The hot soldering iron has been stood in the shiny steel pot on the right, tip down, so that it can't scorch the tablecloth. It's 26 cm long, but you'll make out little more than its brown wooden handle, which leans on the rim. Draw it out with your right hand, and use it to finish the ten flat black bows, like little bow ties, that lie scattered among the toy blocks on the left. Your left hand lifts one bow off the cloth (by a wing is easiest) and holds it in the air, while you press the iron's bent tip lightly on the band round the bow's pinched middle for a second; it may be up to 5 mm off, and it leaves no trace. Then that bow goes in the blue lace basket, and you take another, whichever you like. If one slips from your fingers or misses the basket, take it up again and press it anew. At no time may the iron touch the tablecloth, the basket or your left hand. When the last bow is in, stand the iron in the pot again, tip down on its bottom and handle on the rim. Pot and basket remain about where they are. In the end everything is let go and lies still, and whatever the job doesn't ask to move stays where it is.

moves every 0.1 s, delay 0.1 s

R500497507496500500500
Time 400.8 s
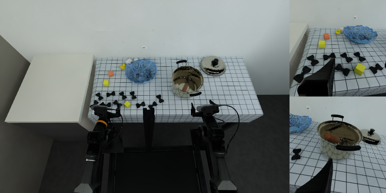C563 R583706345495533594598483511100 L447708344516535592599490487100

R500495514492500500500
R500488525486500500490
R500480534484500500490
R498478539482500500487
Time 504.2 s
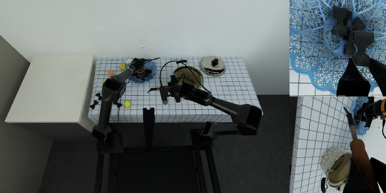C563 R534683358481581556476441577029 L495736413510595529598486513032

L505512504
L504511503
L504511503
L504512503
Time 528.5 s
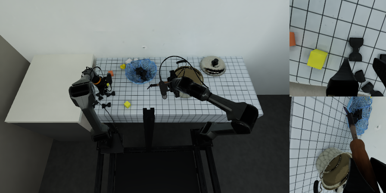C563 R534684365481581556476441577029 L428738383521598504526498403050

L496500496
L497500497
L498499497
L498499497
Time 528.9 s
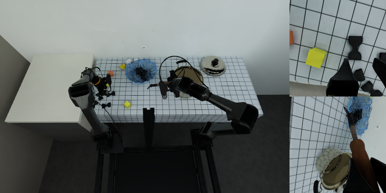C563 R534684365481581556476441577029 L427738383521598504525498403050

L498499497
L499500498
hold
hold
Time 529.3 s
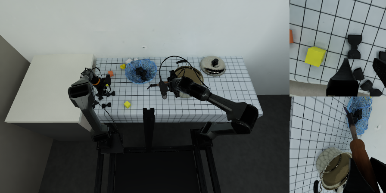C563 R534684365481581556476441577029 L426738382521598504525499403050

hold
hold
L499510501501500500500
L499518502502499501500
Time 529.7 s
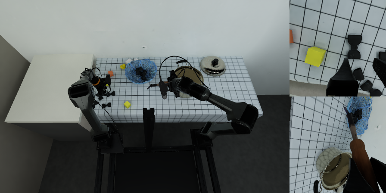C563 R534684365481581556476441577029 L427738382522598504525499403050

L499521501502499502500
L499522501
L500520500
L501518499
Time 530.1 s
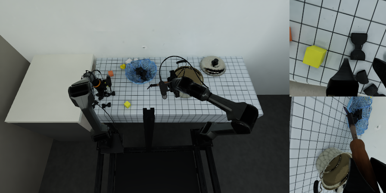C563 R534684365481581556476441577029 L425743382519598508527503404050

L502516499
L502514499
L502513499
L502512498
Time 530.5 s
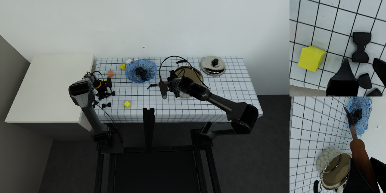C563 R534684365481581556476441577029 L425746383519598508527503404050

L502511498
L502509498
L502508498
L502507498
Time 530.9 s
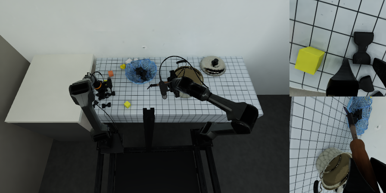C563 R534684365481581556476441577029 L425748383519598508527503404050

L501506498
L502505498499500500495
L502505498499500500495
L502505498498500500494
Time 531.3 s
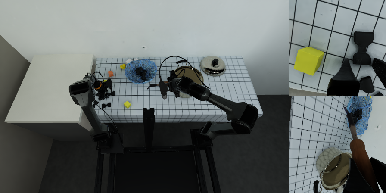C563 R534684365481581556476441577029 L425749382519598508527503404046

L501504499
L501502499499501500495
hold
L500500501500500500460
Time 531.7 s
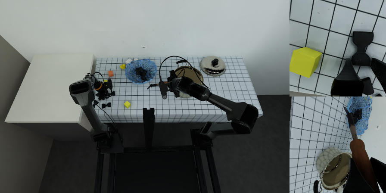C563 R534684365481581556476441577029 L426750382520598507527502404040

L500500501500500500460
L500500501500501500469
L500500501500500500469
L500500501500500500469
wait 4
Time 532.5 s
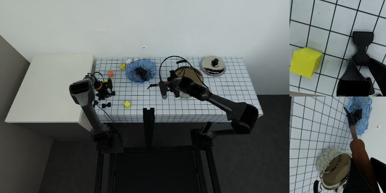C563 R534684365481581556476441577029 L426750382520598507527502404032

L501489500
L502479500499498500490
L507467499497491499490
L512458499496485498490
L521459498494480497490
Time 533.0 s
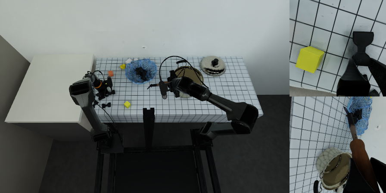C563 R534684365481581556476441577029 L427743382520598506534499406032

L528464497493478496490
L536473497493478496490
L540479497494478497490
L530485497496484498490
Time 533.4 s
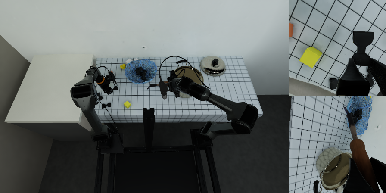C563 R534684365481581556476441577029 L438734382522598503555490417032

L531486498496484498490
L534485498496483498490
L529486498496486498490
R494498506500499500490 L531486499496485498490
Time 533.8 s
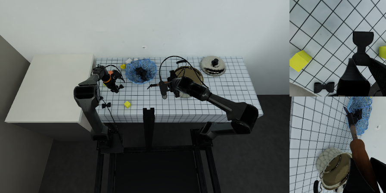C563 R534684365481581556476441577029 L447732382522597502567486427032

R488497512500498500490 L534485499496483497490
R488498512 L529486499497485498490
R484498520500497500490 L531486498497485498490
R478497527500496501490 L533485499496484497490
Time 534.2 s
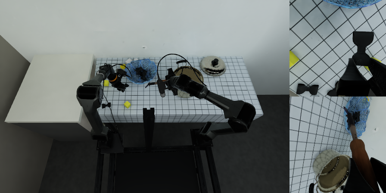C563 R531682368480580556474441576029 L457729381524597501578482440032

R479496526500496501490 L529486499497486497490
R477499524500495501490 L527487499497487497490
R478501520500496501490 L525489499497488497490
R479502518500497501490 L523489499497489498490
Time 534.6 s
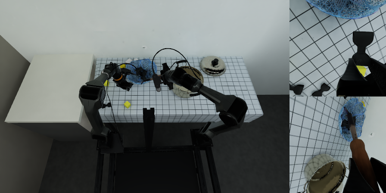C563 R523681377476580554470440575029 L467726381525597501586478454032

R481504513 L518491499498491498490
R484506509 L513493499499494498490
R486507506 L508495499499495498490
R487506505 L507495500499496499490
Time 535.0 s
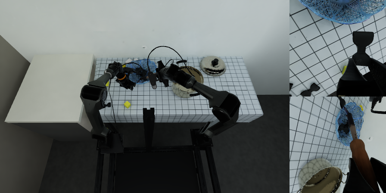C563 R518683380475581554469441575029 L472725381525597501589477461032

R488504504 L506495500499497499490
R490504503 L505496500
R491504503 L502497499
R491504502 L501498499
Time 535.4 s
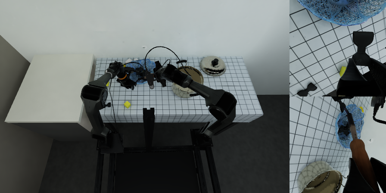C563 R515684381475581553470441575029 L473724381526597501590476463032

R491503502 L501498499
R494502502 L501498499
R496501502 L501498499
R498501501 L501498500
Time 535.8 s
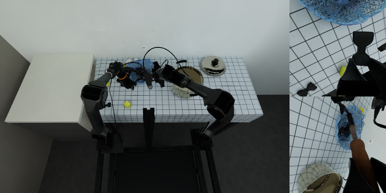C563 R513685381475581553470441575029 L473724381526597500590476463032

R498500501 L501498500
R498500501
R498500501
hold
hold
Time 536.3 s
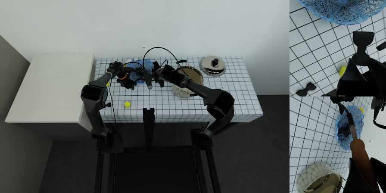C563 R513685381475580554470441575029 L474724381526597500590476463032

hold
hold
hold
R497506499
R495510498
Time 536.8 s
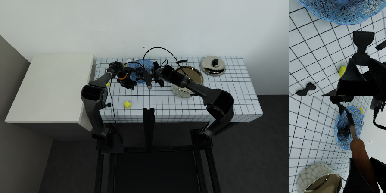C563 R512685381475580554470440574029 L474724381526597500590476463032

R494513498
R497515497
R500514497
R501513497
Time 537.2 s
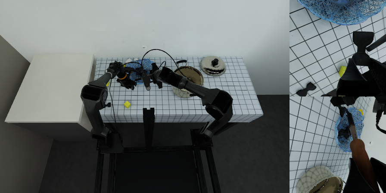C563 R510688381474580555471440574029 L474724381526597500590476463032

R502512498
R502512498
R503512498
R503509498
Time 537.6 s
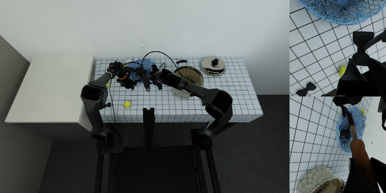C563 R510691381474580555471440574029 L474724381526597500590476463032

R502507498
R503505498
R503505498
R503505498
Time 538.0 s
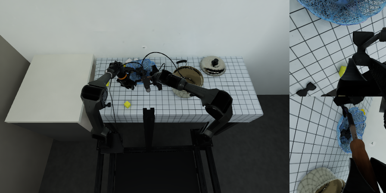C563 R510692381474579555471439574029 L474724381526597500590476463032

R503505498
R503504498
R503504498
R503504498
R503503498
R503503499
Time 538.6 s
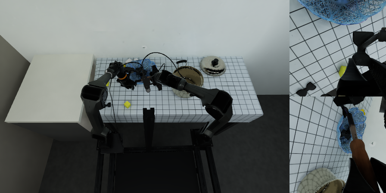C563 R510692381474579555472439574029 L474724381526597500590476463032

R502503499
R502502499
R502502499
R502502499
R502502499
R502502499
R501502499
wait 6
R504492501
R507483502
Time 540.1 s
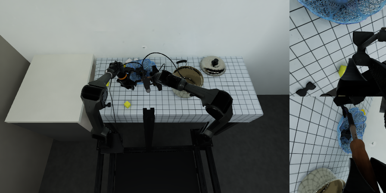C563 R510692380474579555471439574029 L474724380526597499590475463032

R519478498
R530474493500502500490 L499500502
R530476493500503502490 L499500502
R529480488501505504490
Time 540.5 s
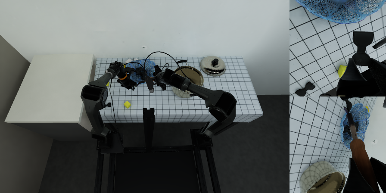C563 R519689377480583552465444575029 L474724380526596499590475463032

R525481483502506507490
R522482481503506507490
R522483481503507507490 L500501510503503501490
R522484481503507507490 L500502520506505503490
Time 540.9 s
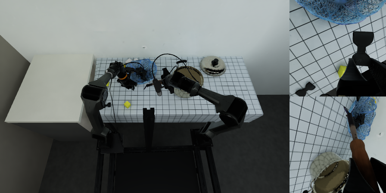C563 R529688370483583552468445577029 L474723381527596500590475463032

R516484486503506507490 L501504533509509505490
R510484491504505507490 L501508539510511507490
R503485496504504507490 L501509534508511507490
R499485500504503508490 L503510534508512507490
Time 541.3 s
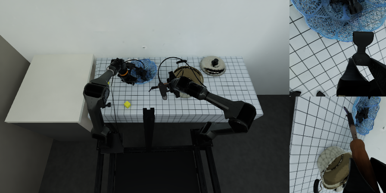C563 R536687365485583553470445578029 L474723393522597510587485453032

R496485503503503508490 L504510536509513507490
R494485504503503508490 L504510532508511507490
R494486504503502507490 L504513533509512507490
R494486504503502508490 L504517535510513508490
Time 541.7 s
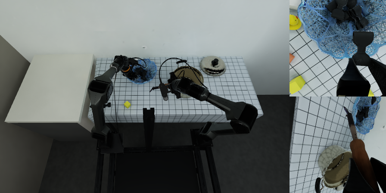C563 R536687364485583553470445578029 L474725405517597517582496443032

R493485504504502508490 L504515527508511506490
R493487504503502507490 L504519525507510506490
R493489504503501506490 L504521522507509505490
R496493503502500503490 L504523522507509505490
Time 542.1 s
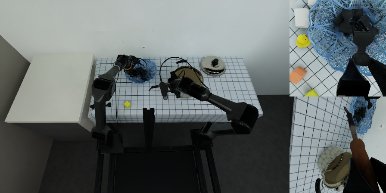C563 R535685365483582555474443578029 L475729413514596524576505435032

R497497502 L504519515505508504490
L504517512504507504490
L504515510503506504490
L504515509503505503490
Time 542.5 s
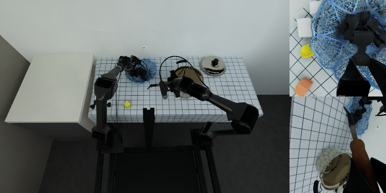C563 R534684365481581556476441577029 L475735420513595529571512430032

L504514507502504503490
L503511504502504502490
L503511503501503502490
L503512502
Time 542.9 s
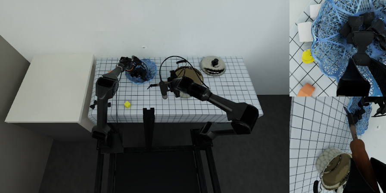C563 R534684365481581556476441577029 L475737422512594532569515429032

L503515500
L503515500
L503512500499502501520
L503509499499502501520
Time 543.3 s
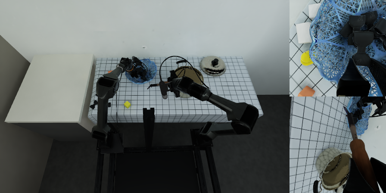C563 R534684365481581556476441577029 L475740422512594532568516429033

L503506499499501500517
L503505499
L503505499
L503506498
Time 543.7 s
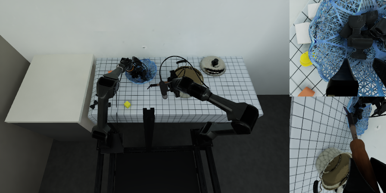C563 R534684365481581556476441577029 L475740423512594532568516428050

L503505498
L502503499
L502502499
hold
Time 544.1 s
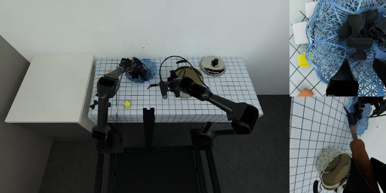C563 R534684365481581556476441577029 L475741422511594531568515428050

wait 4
L497489497499502501500
L495478494498504501500
L487462484497507502500
L479449477496509503500
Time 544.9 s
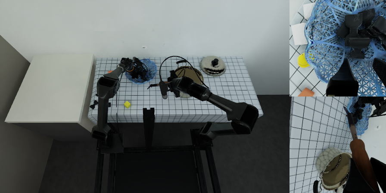C563 R534684365481581556475441577029 L475739421512595529565515425050

L472456471495509503500
L466473465494508503500
L465487462493507503500
L465496461494507503500
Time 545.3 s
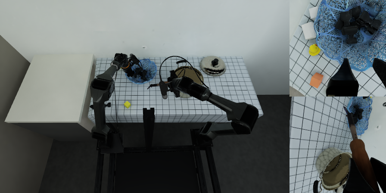C563 R534684366481581556475441577029 L467725412513596524555514418050

L466499462495506502500
L466500462495506502500
L466502464496506502500
L467503465497506502500
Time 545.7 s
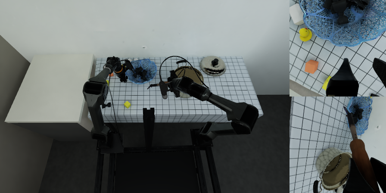C563 R534684365481581556475441577029 L459725401512598518549510414050

L467504465497506502500
L468506465497506502500
L468508465496507502500
L468509465496507501500
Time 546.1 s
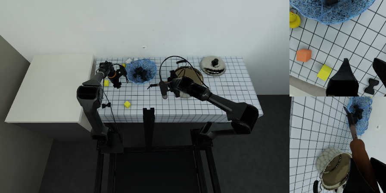C563 R534684366481581556475441577029 L448727389511598513541507409050

L478506475498504501500
L478507475498504501500
L476508473498504501500
L471511467497506501500
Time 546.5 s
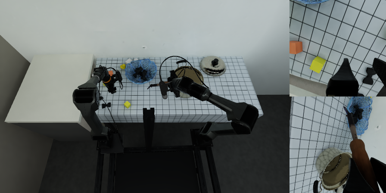C563 R534684366481581556475441577029 L440730381511599510536505407050

L479508475497504501500
L479508475497504501500
L477509472497504502500
L473510468497505502500
